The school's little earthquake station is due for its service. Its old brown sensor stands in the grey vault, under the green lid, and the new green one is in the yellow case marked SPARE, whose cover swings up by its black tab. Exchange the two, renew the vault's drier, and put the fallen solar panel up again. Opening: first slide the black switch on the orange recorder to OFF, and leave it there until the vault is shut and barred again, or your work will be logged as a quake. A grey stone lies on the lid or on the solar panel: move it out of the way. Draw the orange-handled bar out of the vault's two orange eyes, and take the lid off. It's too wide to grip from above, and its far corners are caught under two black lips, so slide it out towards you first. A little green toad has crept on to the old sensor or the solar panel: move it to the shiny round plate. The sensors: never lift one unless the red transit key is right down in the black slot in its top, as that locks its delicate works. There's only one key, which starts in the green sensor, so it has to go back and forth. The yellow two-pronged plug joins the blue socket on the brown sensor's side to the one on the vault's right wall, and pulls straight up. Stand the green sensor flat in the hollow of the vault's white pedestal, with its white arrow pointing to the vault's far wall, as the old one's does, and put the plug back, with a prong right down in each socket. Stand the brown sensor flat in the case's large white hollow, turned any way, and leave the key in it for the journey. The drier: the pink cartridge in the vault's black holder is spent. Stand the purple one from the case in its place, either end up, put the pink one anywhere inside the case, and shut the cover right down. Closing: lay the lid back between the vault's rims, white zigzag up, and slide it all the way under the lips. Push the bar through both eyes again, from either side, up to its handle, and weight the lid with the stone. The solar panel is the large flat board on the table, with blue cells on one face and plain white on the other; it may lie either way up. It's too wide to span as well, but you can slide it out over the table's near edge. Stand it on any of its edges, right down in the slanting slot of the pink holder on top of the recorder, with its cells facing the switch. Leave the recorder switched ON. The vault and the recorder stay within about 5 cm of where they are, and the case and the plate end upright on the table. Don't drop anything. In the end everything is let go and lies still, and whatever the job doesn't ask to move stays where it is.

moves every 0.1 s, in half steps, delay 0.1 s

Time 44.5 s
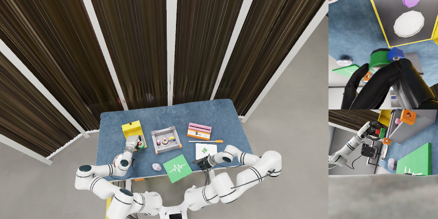C557 R539794336402517513520592534032e616702306 L445796366552585495509500600053e390713294

R498492536522474480500 L507498475500536502490
R498494536522474480500 L507498475500536502490
R498494536522474480500 L509498475502538500490
R496496536522476480500 L509502475502538502490
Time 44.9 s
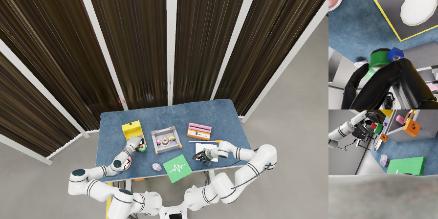C557 R539792344405530499525581552032e612700313 L448796361549586482536500593053e387713286

R496496534522476480500 L509506475500538502490e491538449
R497498532520474480500 L513506475500538500490
R496500534520474480500 L509508475500536500490
R496500536522476480500 L511512475500536500490
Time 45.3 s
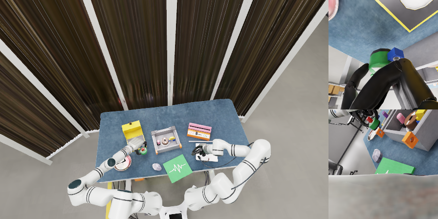C557 R539792351410542489525570567032e607700319 L450798356541586471558500582053e387721279

R496500534522476480500 L512514477498536498490
R495502532520474480496 L514514477498536496490
R495502532520474480500 L516514480498536496490
R496502534520476480500 L516518484498536498490
